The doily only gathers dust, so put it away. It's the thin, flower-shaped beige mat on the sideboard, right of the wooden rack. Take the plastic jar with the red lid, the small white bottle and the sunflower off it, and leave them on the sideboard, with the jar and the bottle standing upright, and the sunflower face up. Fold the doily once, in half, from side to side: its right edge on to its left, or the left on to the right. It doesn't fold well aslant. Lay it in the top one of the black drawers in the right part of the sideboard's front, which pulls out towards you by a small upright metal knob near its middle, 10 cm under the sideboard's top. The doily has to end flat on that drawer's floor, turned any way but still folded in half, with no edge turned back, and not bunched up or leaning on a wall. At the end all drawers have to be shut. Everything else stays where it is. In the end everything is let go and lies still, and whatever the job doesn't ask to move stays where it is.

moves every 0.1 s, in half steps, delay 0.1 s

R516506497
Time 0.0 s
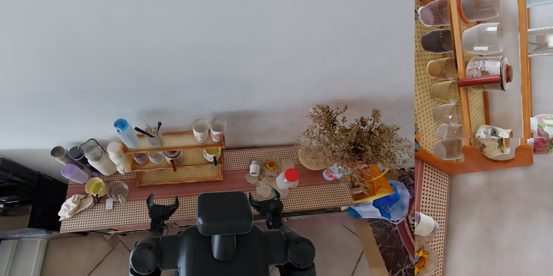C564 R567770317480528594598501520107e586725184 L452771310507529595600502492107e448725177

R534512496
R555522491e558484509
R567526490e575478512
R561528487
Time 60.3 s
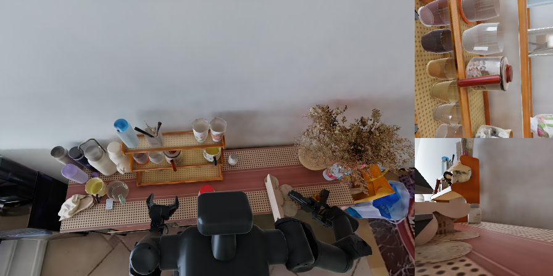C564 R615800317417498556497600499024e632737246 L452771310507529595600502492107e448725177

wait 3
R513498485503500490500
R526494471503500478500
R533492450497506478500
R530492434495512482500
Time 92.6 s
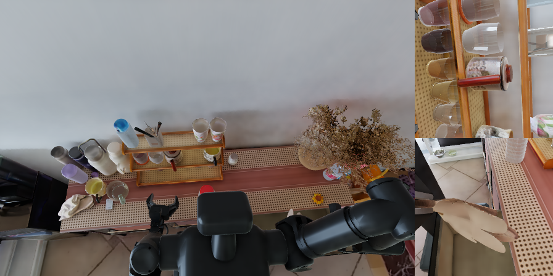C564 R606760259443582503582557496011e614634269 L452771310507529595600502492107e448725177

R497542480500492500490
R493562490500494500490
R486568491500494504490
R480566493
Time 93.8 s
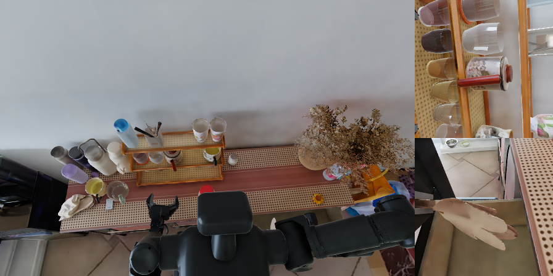C564 R596792254443582499582557503011e638662265 L452771310507529595600502492107e448725177

R480526497
R488516497
R490514497
R492514496
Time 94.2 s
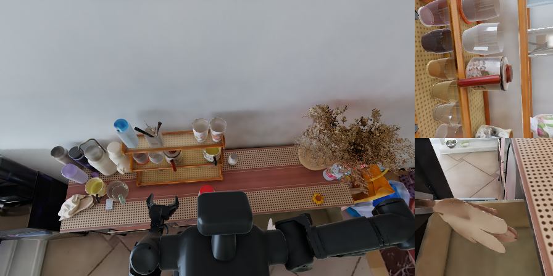C564 R593797253443582499582557503011e641668263 L452771310507529595600502492107e448725177

R490514495
R490514497
R490514497
R490514497
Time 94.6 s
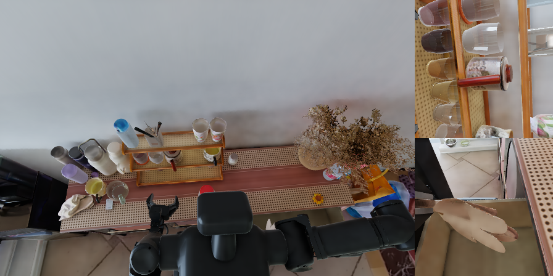C564 R591799253443582498582557503011e642671263 L452771310507529595600502492107e448725177

R494508498
R498504498
hold
hold
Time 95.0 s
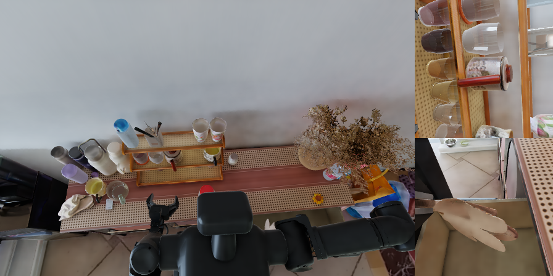C564 R590800253442582499582558503011e643672262 L452771310507529595600502492107e448725177

hold
hold
hold
hold
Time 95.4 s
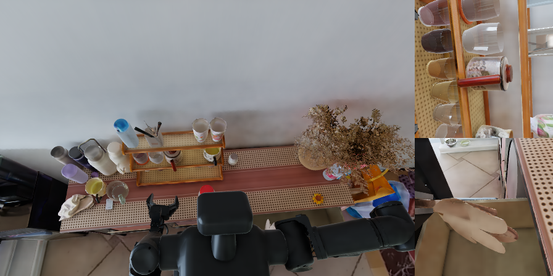C564 R590801253442582498582558503011e643673262 L452771310507529595600502492107e448725177

hold
hold
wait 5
R514508501500498500490
R528518504500494500490
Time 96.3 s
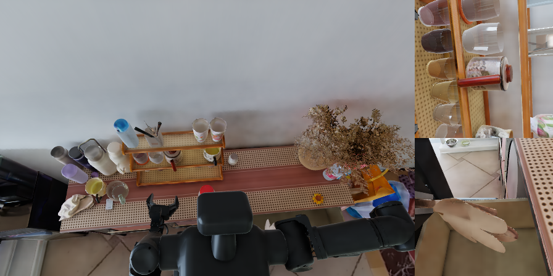C564 R590801253442582498582558503011e643673262 L452771310507529595600502492107e448725177

R548530505500490498490
R558536507500488498490
R540524506500494498490
R538526508502494500490
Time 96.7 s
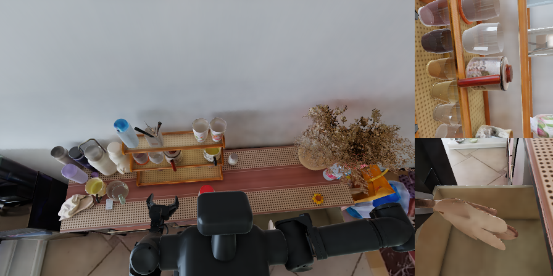C564 R600807254443582494582557509011e644677262 L452771310507529595600502492107e448725177

R550534505500490500490
R542526506500492498490
R540524506502494500490
R552532505500494500490
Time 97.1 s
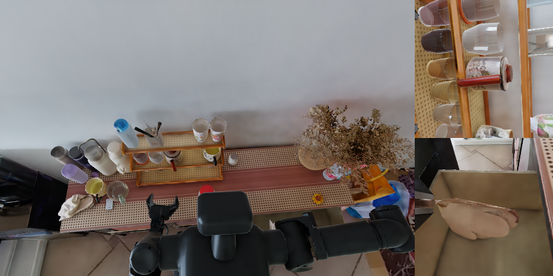C564 R608812254443581491580558514011e645681261 L452771310507529595600502492107e448725177

R540526504
R540526508
R552532507
R542526504
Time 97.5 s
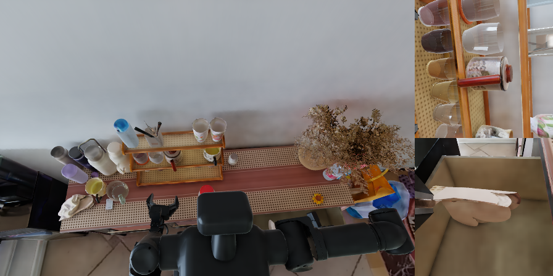C564 R618818255443582489580558515011e646687260 L452771310507529595600502492107e448725177

R538528504
R548538505
R536528504
R532532506
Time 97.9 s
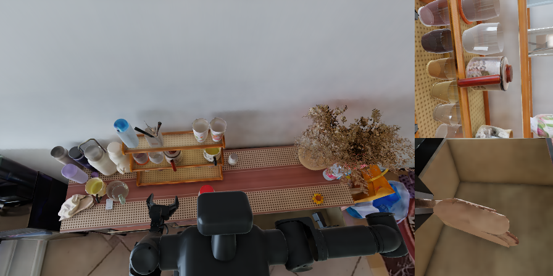C564 R625823256443582489580558514011e646693258 L452771310507529595600502492107e448725177

R542546508
R530536508
R525540509
R532552508
